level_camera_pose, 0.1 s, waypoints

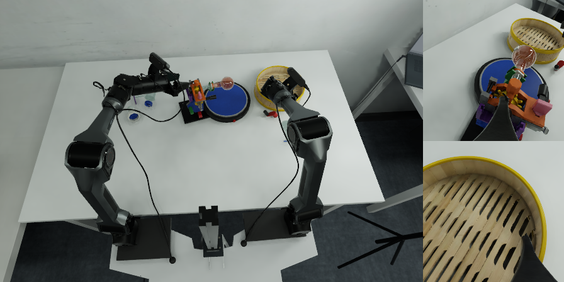R 318 821 636, 56 73 40, 54 5 -84, 33. L -120 683 603, 72 47 51, 63 -12 -77, 55. Camera 924, -1 89 46, 100 1 0
R580705409556573540554505416033 L470671401572547551563488423055

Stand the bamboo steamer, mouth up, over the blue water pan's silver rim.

R583707409558572539555501416034 L470671401572547551563487423055
